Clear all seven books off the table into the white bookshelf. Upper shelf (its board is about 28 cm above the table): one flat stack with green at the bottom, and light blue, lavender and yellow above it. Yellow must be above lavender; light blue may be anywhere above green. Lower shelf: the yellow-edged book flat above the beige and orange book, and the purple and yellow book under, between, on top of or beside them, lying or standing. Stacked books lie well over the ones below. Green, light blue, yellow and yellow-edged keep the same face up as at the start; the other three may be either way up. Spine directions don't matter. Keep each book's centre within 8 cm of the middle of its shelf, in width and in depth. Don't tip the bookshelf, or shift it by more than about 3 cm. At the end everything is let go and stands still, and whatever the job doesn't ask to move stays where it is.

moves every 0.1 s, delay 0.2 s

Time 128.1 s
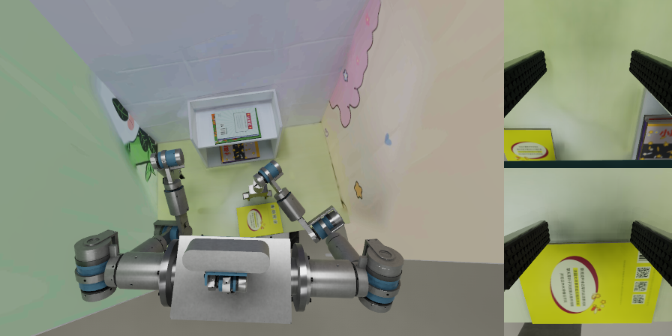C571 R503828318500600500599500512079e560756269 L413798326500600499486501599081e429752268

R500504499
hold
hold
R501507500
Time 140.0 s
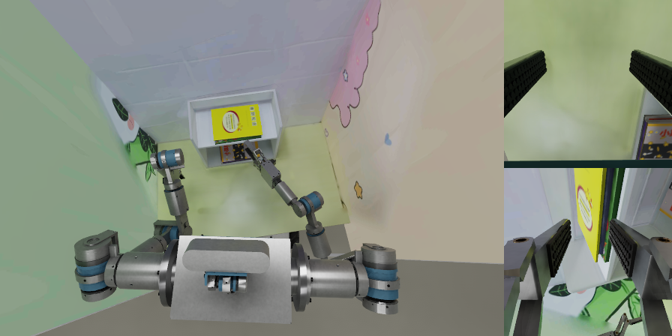C571 R492752360447526581504596471039e576766232 L413798326500600499486501599081e429752268

hold
hold
hold
hold
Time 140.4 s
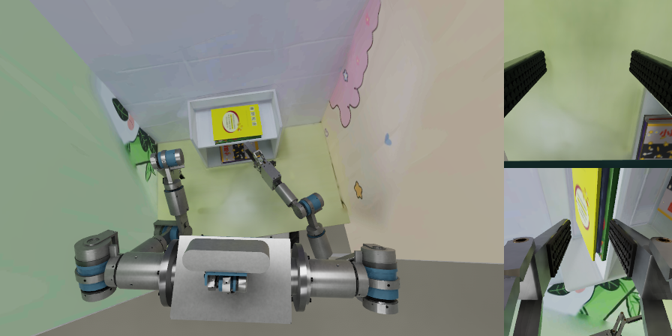C571 R492752360447526581504596472039e577766231 L413798326500600499486501599081e429752268

hold
hold
hold
hold
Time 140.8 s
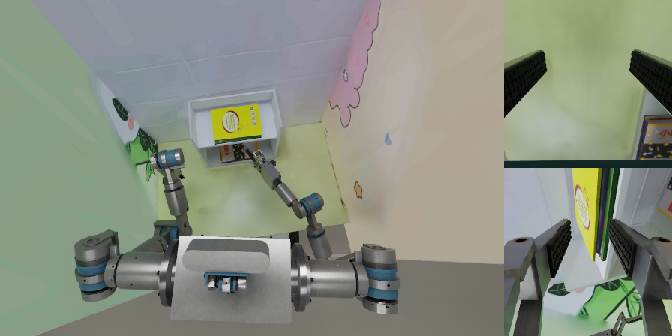C571 R492751360447526581504596472039e577766231 L413798326500600499486501599081e429752268

hold
hold
hold
hold
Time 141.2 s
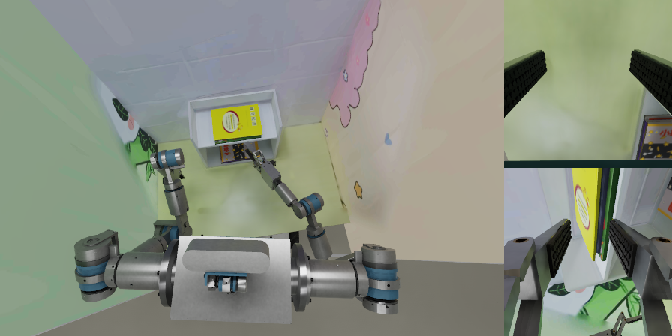C571 R492751360447526581504596472039e577766231 L413798326500600499486501599081e429752268

hold
hold
hold
hold
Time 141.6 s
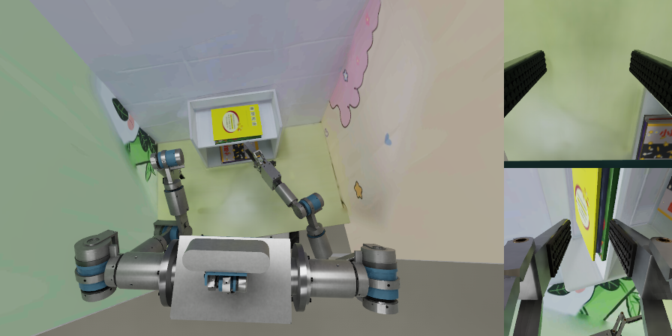C571 R492751360447526581504596472039e577766231 L413798326500600499486501599081e429752268

done
